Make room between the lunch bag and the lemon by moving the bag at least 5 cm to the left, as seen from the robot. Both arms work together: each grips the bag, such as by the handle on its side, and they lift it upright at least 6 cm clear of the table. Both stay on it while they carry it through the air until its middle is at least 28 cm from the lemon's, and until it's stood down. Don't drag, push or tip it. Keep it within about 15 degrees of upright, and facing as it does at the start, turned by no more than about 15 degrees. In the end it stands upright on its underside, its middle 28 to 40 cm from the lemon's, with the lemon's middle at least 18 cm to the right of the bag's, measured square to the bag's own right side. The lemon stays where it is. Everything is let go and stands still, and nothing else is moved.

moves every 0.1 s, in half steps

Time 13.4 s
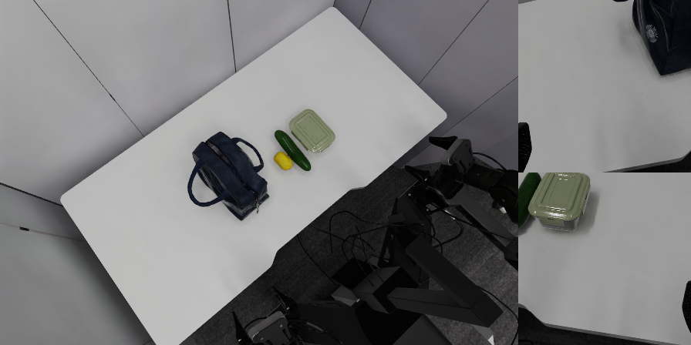C573 R608731334440558555566497575100 L497725238451556567585514551100

R483486499493496502500 L497492513498502496500
R466472498486492504500 L494482523498504493500
R442458502478490508489 L489472540499504489489
R427446505476490511489 L487462551502504488489
R424444509477490513494 L488462554503504487494
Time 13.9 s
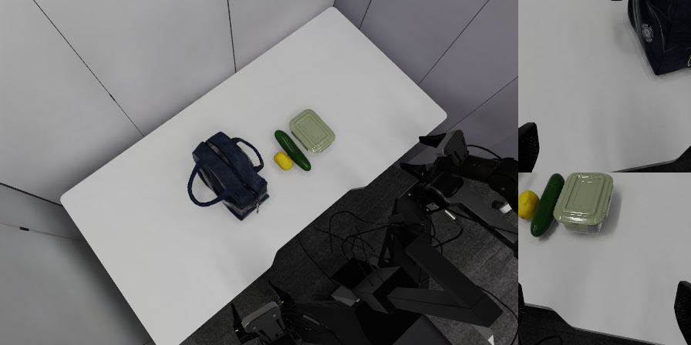C573 R600726334436563544562509578089 L495723243455561565586510550090

R422448515477490513491 L485464554503504487491
R418452519477490513491 L481468556503504487492
R414454524474492513500 L478468559503504487500
R435464520481496511500 L485474547505502491500
R433470520481498511492 L484478546505502491491
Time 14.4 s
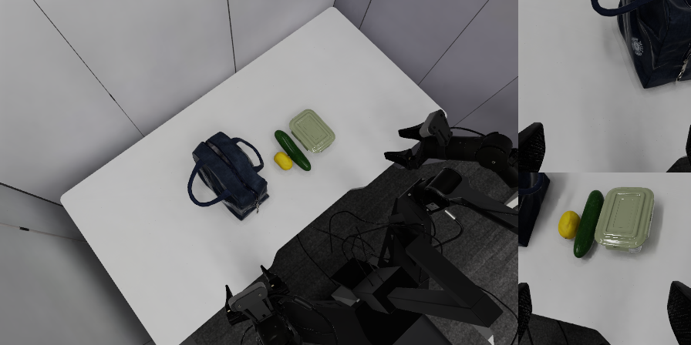C573 R586718337430566529556526579079 L491719252462566565587503549080

R425474520480496509492 L480480551503502490491
R413472523476494511500 L474480558503500487495
R431476519481496511500 L478482547505500491500
R429482518483496509492 L478484547505498491491
R423488520481496508492 L474488548503498490492
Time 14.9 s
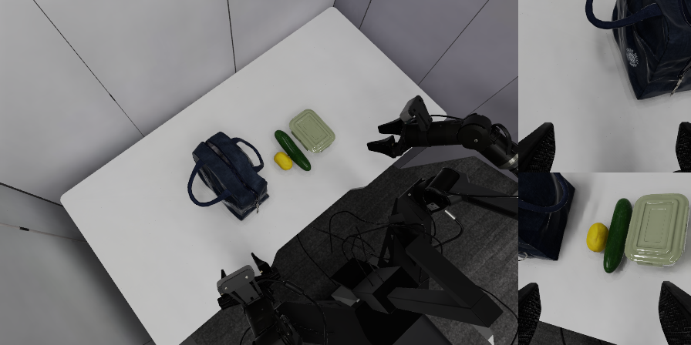C573 R572715340427566516553540575067 L487718260466569564587498548068

R412490524480496509500 L471488556503496487500
R430490521484498508500 L475488544505498491500
R428496520484498508491 L474492543505496491491
R422502517482498506491 L471494549505496491491
R411506519479496507500 L465498554503496490495
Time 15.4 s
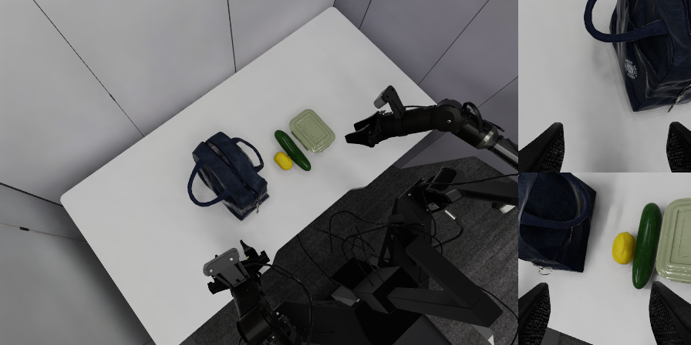C573 R559715342425565506550551570057 L482718267470572562586492550059

R429504515485498506500 L472496544503496492500
R430510514486500504492 L474498543505496491492
R423516513486500504492 L469502545505494491492
R415522514482500503500 L463504550504494488495
R433516513486500504500 L470502540505494491500
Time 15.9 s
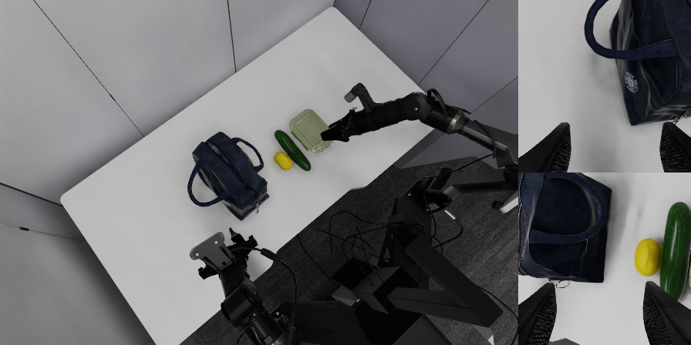C573 R544720345424565496550561562049 L477720275473575561584487553051

R436522510488502503491 L469504539503494492491
R428528510486502502491 L466508542503494492492
R418538509484502500500 L460510547503494492500
R437530509489502501500 L469506539505494494500
R441534507489504501500 L469510536503494492500
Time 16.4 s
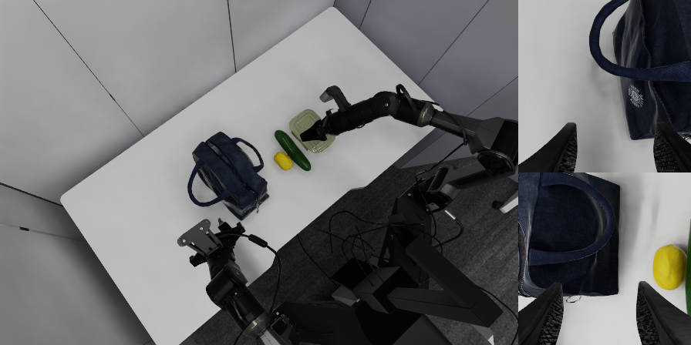C573 R530728346425565489551568553041 L470725282477578558581482556043

R437540506487504500500 L467514538503494492500
R428550504486506499500 L461518543503492492500
R445538505490504500500 L469512536504494495500
R448542504490504500500 L468512533504494495500
R445546505488506498500 L467516535503494492500
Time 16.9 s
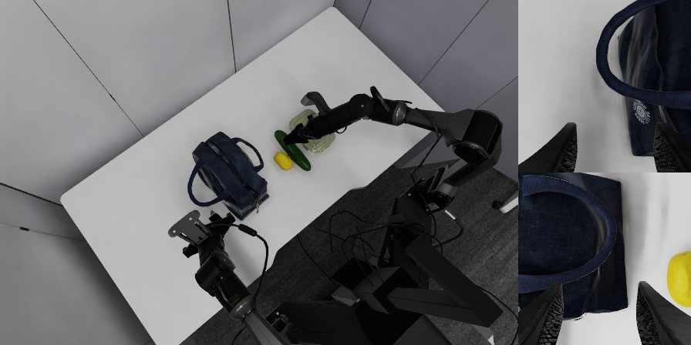C573 R519738346426566485554571545041 L465730288478580557578479559043

R445550502490506497500 L467518535503492492500
R453548501491506498500 L469518532502494494500
R462540503493506499500 L473514527504494495500
R466532504494504498500 L476510524504494495500
R472526503 L480506522504496498500
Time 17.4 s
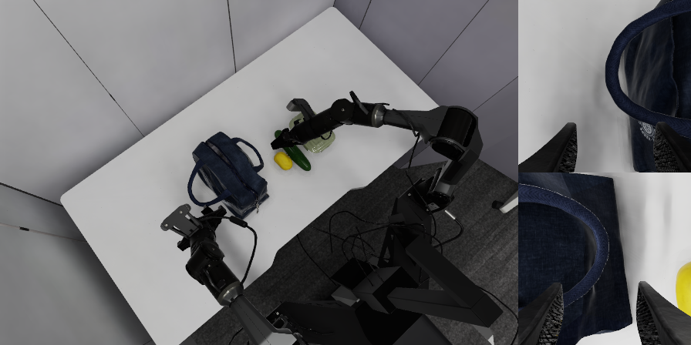C573 R512747345427567483558572538041 L460735292480581555574476562043

R478522503497502500500 L482504519
R482520503 L485502516503496500500
R482516503497502500500 L486502514
R482514503 L488500516
R485512503 L489500514
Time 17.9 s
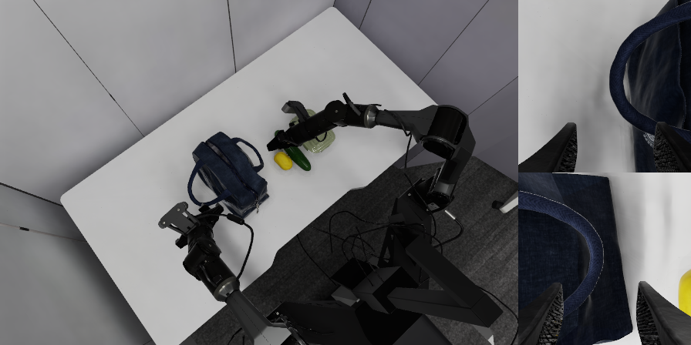C573 R509751345428567482559573536041 L458737293480581555574476563043

R486512502500502500500 L489500514504496498500
R488512503 L487500513
R489508501 L490498513
R492504504 L491494511
R492500504 L491492511
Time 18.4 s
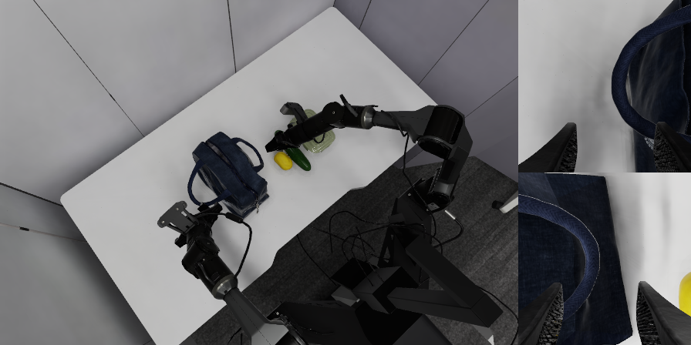C573 R508753345428567482559573534041 L458737294481582555573475563043

R492500504 L493494509
R493500502 L493494509
R495502503 L493494509
R495502503 L494494508
R495502503 L494494508
R495502503 L494494508
R495502503 L495494509
R495500503 L495494509
